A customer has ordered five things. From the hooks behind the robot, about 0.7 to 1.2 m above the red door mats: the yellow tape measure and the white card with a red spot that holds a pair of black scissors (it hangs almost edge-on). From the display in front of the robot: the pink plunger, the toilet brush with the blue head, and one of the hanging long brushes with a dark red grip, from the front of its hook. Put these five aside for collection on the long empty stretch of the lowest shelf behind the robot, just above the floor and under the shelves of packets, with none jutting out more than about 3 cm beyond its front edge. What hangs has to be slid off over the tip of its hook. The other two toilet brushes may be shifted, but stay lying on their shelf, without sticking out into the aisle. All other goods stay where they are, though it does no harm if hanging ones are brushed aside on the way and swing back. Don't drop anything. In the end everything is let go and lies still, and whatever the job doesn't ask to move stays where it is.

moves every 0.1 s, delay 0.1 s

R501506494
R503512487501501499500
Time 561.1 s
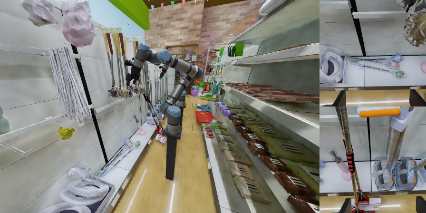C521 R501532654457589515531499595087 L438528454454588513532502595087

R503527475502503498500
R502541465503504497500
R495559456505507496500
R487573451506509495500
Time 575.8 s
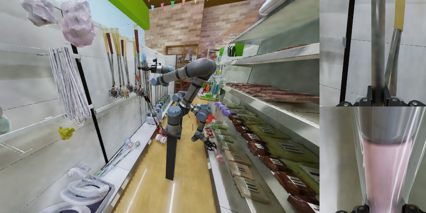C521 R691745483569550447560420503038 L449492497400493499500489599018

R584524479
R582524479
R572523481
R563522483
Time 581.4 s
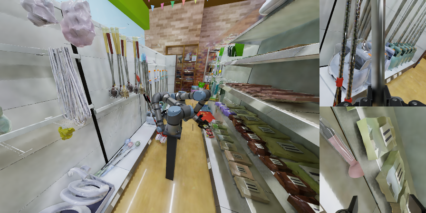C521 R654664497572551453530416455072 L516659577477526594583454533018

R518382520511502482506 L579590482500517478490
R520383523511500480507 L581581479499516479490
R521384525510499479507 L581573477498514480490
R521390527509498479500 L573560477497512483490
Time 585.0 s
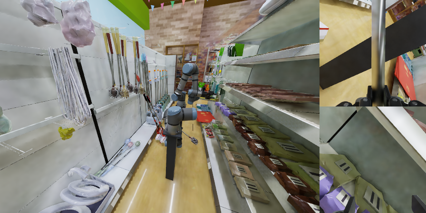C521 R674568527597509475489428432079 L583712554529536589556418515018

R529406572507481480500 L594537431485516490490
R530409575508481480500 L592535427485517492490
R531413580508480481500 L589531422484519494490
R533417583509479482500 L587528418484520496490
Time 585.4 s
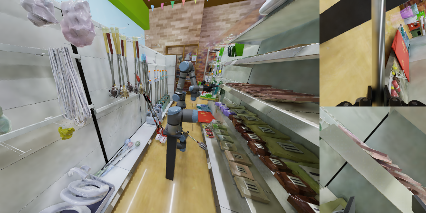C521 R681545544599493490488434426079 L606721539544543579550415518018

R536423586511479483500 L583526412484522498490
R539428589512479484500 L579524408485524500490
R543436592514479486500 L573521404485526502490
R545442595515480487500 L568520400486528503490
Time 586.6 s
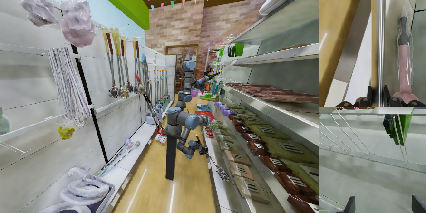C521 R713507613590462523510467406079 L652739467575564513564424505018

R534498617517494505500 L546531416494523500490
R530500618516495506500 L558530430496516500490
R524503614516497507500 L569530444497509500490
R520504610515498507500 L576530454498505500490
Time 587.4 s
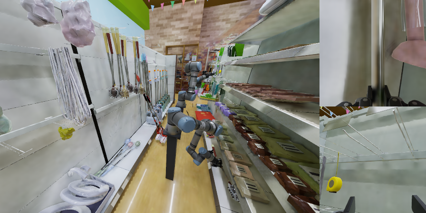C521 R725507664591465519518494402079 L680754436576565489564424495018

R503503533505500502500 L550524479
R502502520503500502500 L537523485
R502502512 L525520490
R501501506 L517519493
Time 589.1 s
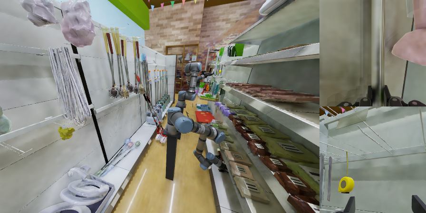C521 R726507675593467517519500402079 L697764429576565489564424495018

R508499516500500499500 L500500500500500500516
R518500536500499498500 L500500500500500500516
R526500553500499497500 L500500500500500500516
R534500569501498496500 L500500500500500500510
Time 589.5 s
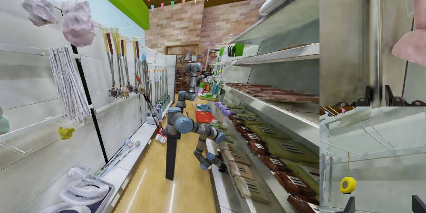C521 R728507678592466518519500402079 L697764429576565489564424495029

R539501580501498495500
R538501578501498495500 L493494502
R535501573501498495500 L486488503
R528501559500498496500 L473478508
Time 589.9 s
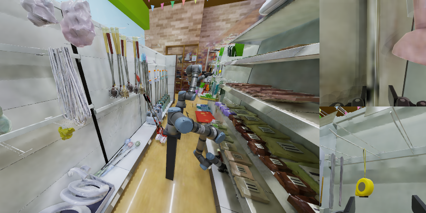C521 R737507696591462519520500402079 L696764429575565489565424495034

R521501546500498497500 L464469515
R514501530 L449466528
R508501519 L437465541
R504500510 L430466551
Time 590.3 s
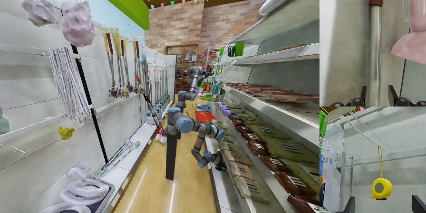C521 R742507708589460520522500402079 L687758432575565489565424495034

R501500505 L426467556
R500500503 L432471553
L439474549
L452479539
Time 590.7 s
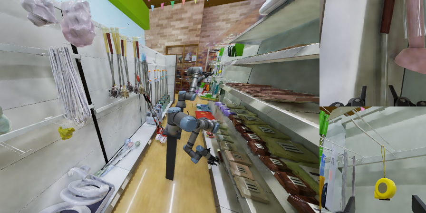C521 R743507709589459520522500402079 L670751445575565489565424495034

L464483530
L477488520
L487492512
L494495507
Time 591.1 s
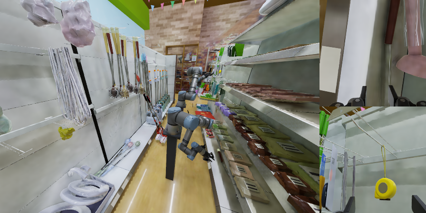C521 R743507709589459520522500402079 L660747452575565489565424495034

L498497505
L500498503
L500499503
L501499502
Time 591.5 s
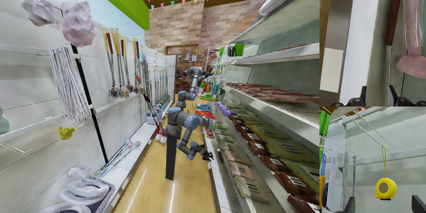C521 R743507710589459520522499402079 L659746453575565489565424495034

L501499502
L501499502
L501499502
L501499502
L501499502
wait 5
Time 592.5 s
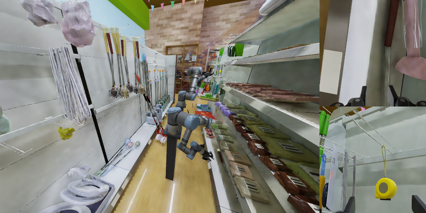C521 R743508710589460520522500402079 L659746454576564489564424495034

hold
R506500501500504501500
R511500502500507501500
R523500506500514502500
R533500509500521503500
R541499512500526504500
R547499513500530505500
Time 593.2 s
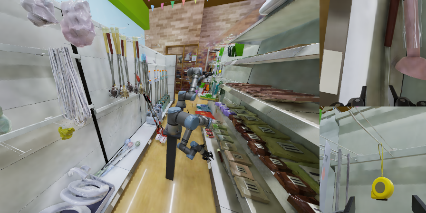C521 R748507711591461511512500401079 L659746454576565489564424495034

R550498513500530504500
R551497512500528504500
R551495506500523504500
R551493499501518503500
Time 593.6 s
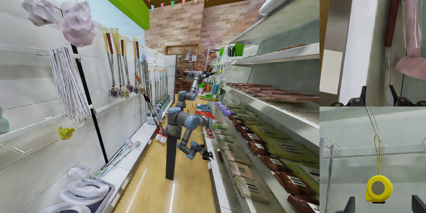C521 R760506714592464488487500401079 L659746454576565489564424495034

R549491493501512503500
R548488489500508502500
R540489489500504501500
R533490490
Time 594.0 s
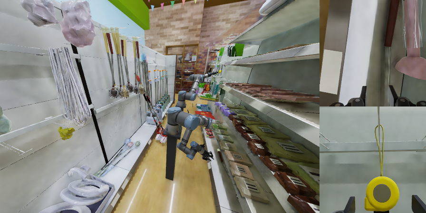C521 R772504713591466477476500403079 L659746454576565489564424495034

R522493493
R514496496
R508498498500500500460
R504499499500500500460
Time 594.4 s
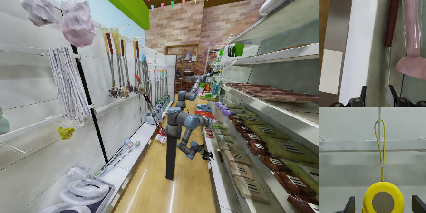C521 R778502712591466476474500403079 L659746454576565489564424495034

R502499500500500500460
hold
R500500500500500500460
R500500500500500500460
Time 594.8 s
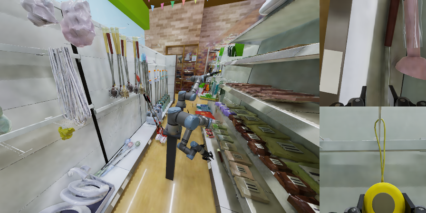C521 R779502712591466476474500403053 L659746454576565489564424495034

R500500500500500500460
R500500500500500500460
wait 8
R498498500
R496496501
R489496504
R481496506
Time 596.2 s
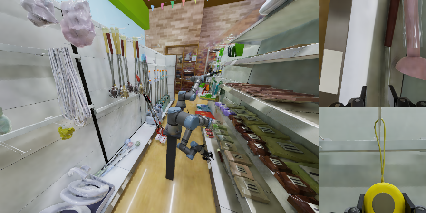C521 R778502712591466476474500403053 L659746454576565489564424495034

R474496509
R468497510
R465497511
R463497511
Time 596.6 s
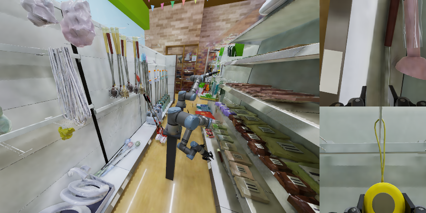C521 R773502713591466476474499403053 L659746454576565489564424495034

R463497511
R462498512
R462498512
R462498512
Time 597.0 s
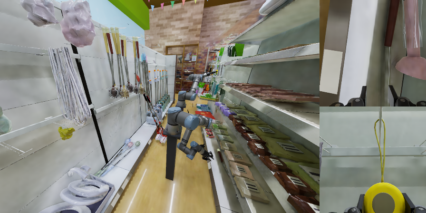C521 R765502716591466476474499403053 L659746454576565489564424495034

R462498512
R462497512
R465496511
R468495510
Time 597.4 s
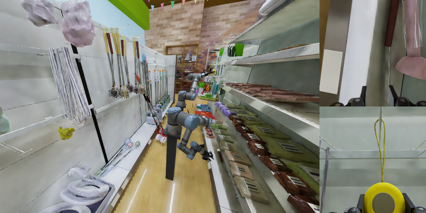C521 R756502719591466476474499403053 L659746454576565489564424495034

R472495508
R475494507
R476494507
R477494507
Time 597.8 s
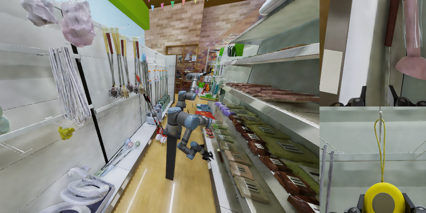C521 R749501721591466476474499403053 L659746454576565489564424495034

R479495506
R481496505
R486497504
R490497502
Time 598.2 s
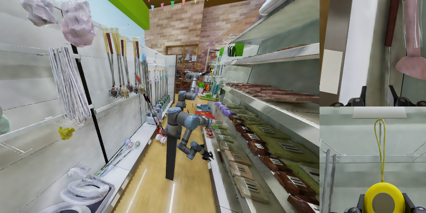C521 R744500723591466476474499403053 L659746454576565489564424495034

R494498501
R496498500
R498498500
R498498500
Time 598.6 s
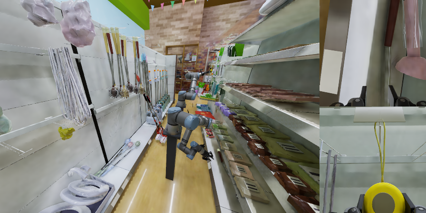C521 R742500723591466476474499403053 L659746454576565489564424495034

R499498500
R499498500
R499498500
R499498500
R499498500
R499498500
R499498500
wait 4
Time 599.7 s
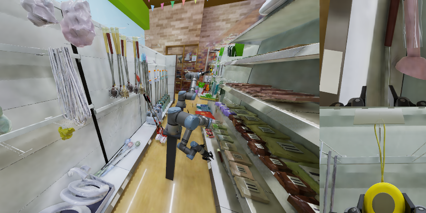C521 R742499723591466476474500403053 L659746454576565489564424495034

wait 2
R496508501 L492502504500501502500
R493515502 L485505508500501505500
R480521504 L466509516500502510500
R468524506 L451513524500503514500
R460522499497499497490 L431516534500504519500
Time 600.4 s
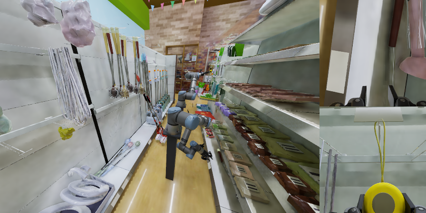C521 R740502724591466476474500403053 L655747455573568488567426494034

R456520492494498494490 L417519541499504522500
R462516475490495490490 L406519545499505524500
R468512461487492486490 L399519547498505525500
R476507444485489484490 L395517546498506524495
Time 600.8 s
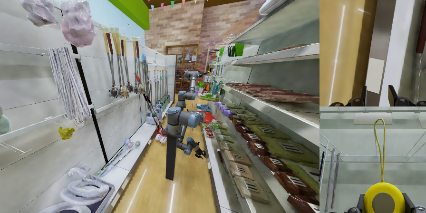C521 R731507722590461479476497403053 L637752465559579486579439492034

R482503431485487483490 L392515545497506523495
R485500417486485483490 L390511543497507522494
R487497409487484484490 L389508541496507521490
R485496401489483485490 L388504538496508519500
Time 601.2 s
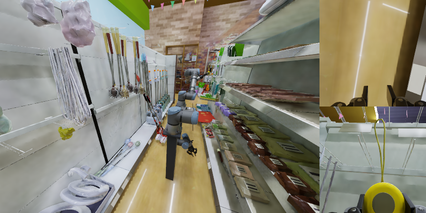C521 R726507707585447493484488402053 L611756476542589483589456489029

R484495395490482487490 L387501535495508518500
R480495391491482489490 L386497532495508516500
R477495389492481491490 L385494529495508514500
R472497388492482494490 L384492526496507513500
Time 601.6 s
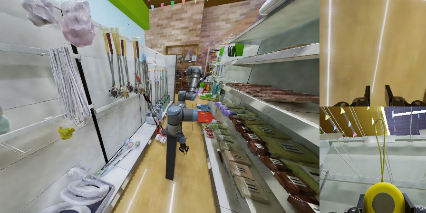C521 R723505682577437510496480402053 L584757485526594477594470484024

R468498388493483496490 L383490523496507512500
R463501389493484499490 L382488518497506511500
R460504390494485501490 L382487515497506510500
R456509392494487504490 L382487510497505509500
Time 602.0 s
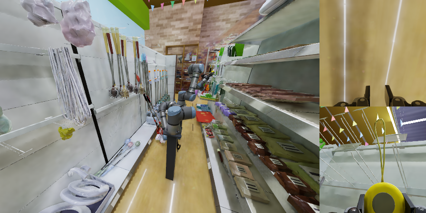C521 R717504655572435524509474404053 L556755491515595473596479480024

R453513394494489507490 L381487506497505509500
R451519396493492510490 L381487502498505509500
R450523397493494513490 L381488499499504510500
R451531399493498517490 L380489496500504510500
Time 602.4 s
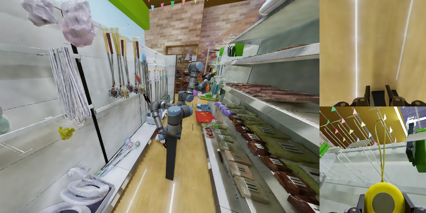C521 R707506629571439535520470407053 L528752493506595471596486476024

R452536401494501519490 L380490494500504511500
R455544404495505522490 L379491492501504512500
R458550406497508524490 L379491490501504513500
R461557407498511525490 L379492490502505514500
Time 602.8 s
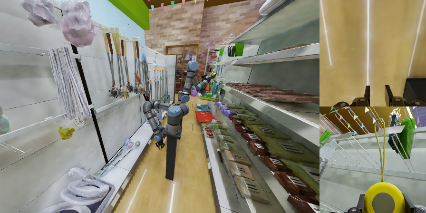C521 R696514604579452538524467409053 L499750492497596471596495472024

R463562407500514526490 L379493490503505515500
R464567409501515527490 L379494491504506516500
R465572410503517527490 L379494492504506516500
R464575412504517526490 L379495493505507516500
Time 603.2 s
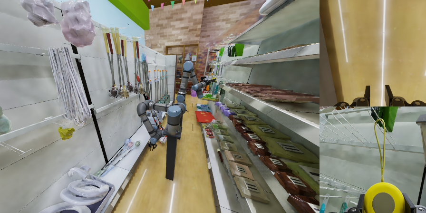C521 R688528582591471529521471407053 L471749490484595474595507468024

R463578414505518526490 L379495495505507516500
R461580417506518524490 L378496497505508514500
R459582419507518524490 L378497499506508513500
R459580426507517521490 L379498501507509510500
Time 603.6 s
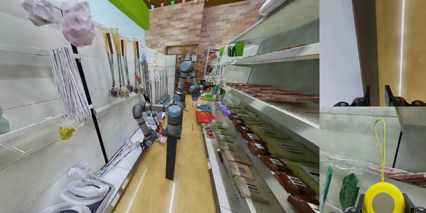C521 R680546561598491515512477403053 L442748488471593479591520463024

R460577433507515520490 L379499503507510508500
R464569444507513516490 L380499504508510503500
R468561453506511514490 L380499505509510500500
R474548465505508511490 L386496505510509496500
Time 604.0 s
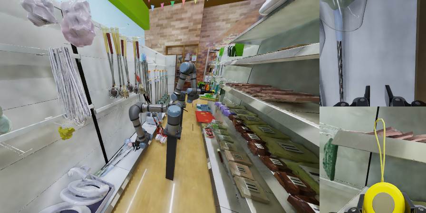C521 R671564544600507502503483401053 L414748489464592487586528458024

R480538474504506508490 L392494504511509493500
R486525484503504505490 L406490503511507490500
R491516490502502503490 L419488501511506489500
R495509495 L437487500510505490500
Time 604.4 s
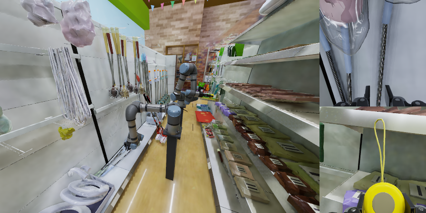C521 R666574537599514496498486401053 L388748490468595498584527454024

R497505497 L452487499508503492500
R499503499 L469490499506502495500
R499502499 L481493499503501497500
L489495500
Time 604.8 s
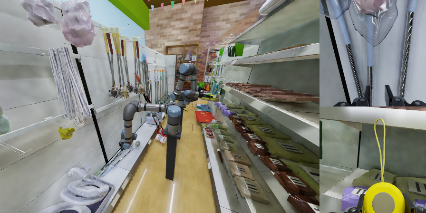C521 R665575536599515496498487401053 L376745490475597505585524453024

L494497500
L496498500
L497498500
L498498500
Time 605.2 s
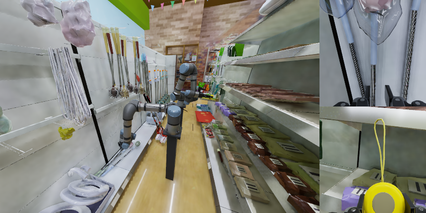C521 R665575536599515496498487401053 L374745490476597506585524453024

L498498500
L498499500
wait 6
R497507496500501502490 L499507501
R494514491501502503490 L497515502
R485532482503505506490 L494530504500501500500
R477547474504507509490 L492543505
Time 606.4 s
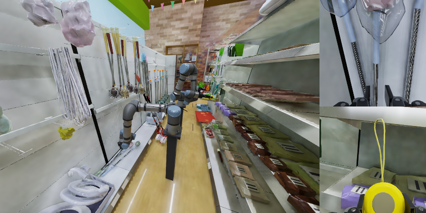C521 R664577535599516495497487401053 L373746490476597506585524453024

R468566467506508512490 L492548506501502499500
R462581463507509514490 L492548507
R458593463508508516490 L493546506
R456600465508508516490 L494543505
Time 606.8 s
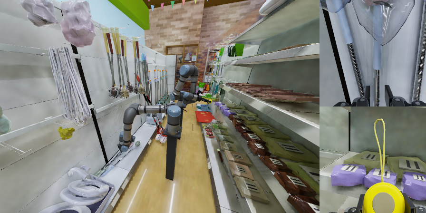C521 R658591528596526490492491401053 L370756491476597507584524452024

R457606471508506516490 L495537504
R458609476508505516490 L496532504
R462613482507503515490 L498522503
R465615488507502515490 L500515502
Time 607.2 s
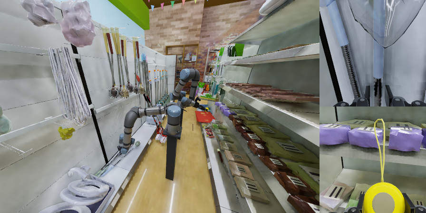C521 R648615520591539487487495401053 L368765492476597508584524452024

R471617494506500514490 L501509502500500500476
R475619499506499514490 L502505502500500500476
R481619505505497513490 L502503501500500500476
R486620509505496512490 L502502501
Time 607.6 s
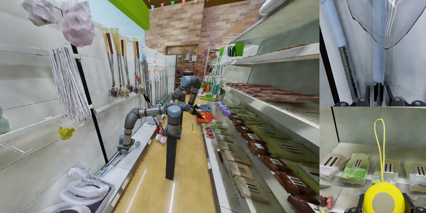C521 R641643517586550488487499401053 L368767492476597508584524452018

R493620514504494512490 L502502501500500500487
R498620517503493511490 L502502501500500500487
R505619521502492511490 L502502501500500500487
R509618523501492510490 L503502501
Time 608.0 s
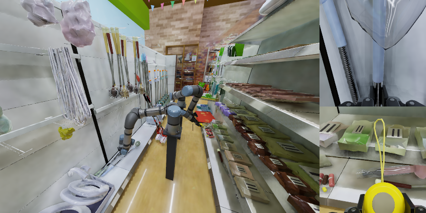C521 R638672520581559493491501400053 L368767492476597508584525452013

R515617525501491510490 L503502501
R520616526500491509490 L503502501
R527612525500490509490 L503502501
R532609525499490508490 L503502501
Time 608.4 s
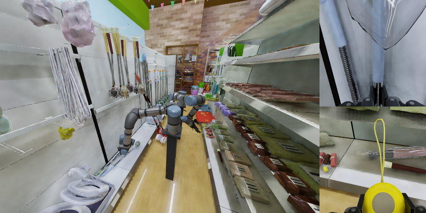C521 R642700525576565499498501400053 L368767492476597508584525452013

R539603522499491508490 L503502501
R544597520499491507490 L503502501
R551589517499492506490 L503502500
R557582514499493505490 L503502500
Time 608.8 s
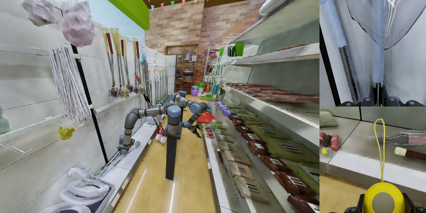C521 R650725530571570505506500400053 L368767492476597508584525452013

R568574511500494504490 L503502500
R578567508500494503490 L503502500
R585558512500495502490 L503502500
R590552516500496502490 L503502500
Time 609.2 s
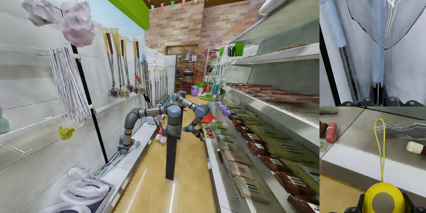C521 R666743532568573508512500401053 L368767492476597508584525452013

R588545526 L503502500
R584540534 L503502500
R575535539 L503502500
R568531541 L503502500
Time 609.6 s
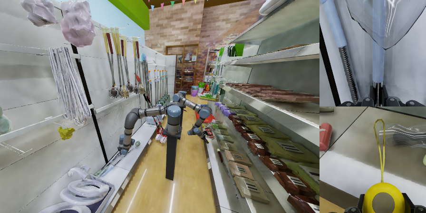C521 R687754538567573510514500401053 L368767492476597508584525452013

R555527534 L503502500
R545525526 L503502500
R532521516 L503502500
R523519509 L503502500
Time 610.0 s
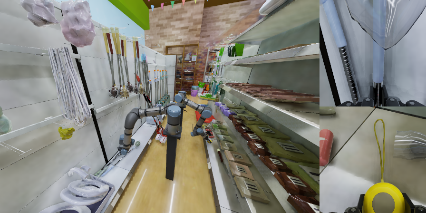C521 R701761546567573510515500401053 L368767492476597508584525452013

R514514505 L503502500
R508509503 L503502500
R504505502 L503502500
R501503501 L503502500
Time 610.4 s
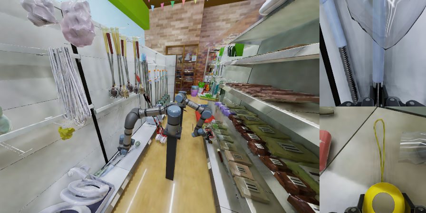C521 R706765547567573510515500401053 L368767492476597508584525452013

R500502501 L503502500
L503502500
L503502500
L503502500
L503502500
L503502500
L503502500
L503502500
R500501500500500500517 L503493501
R500501500500500500517 L503484502
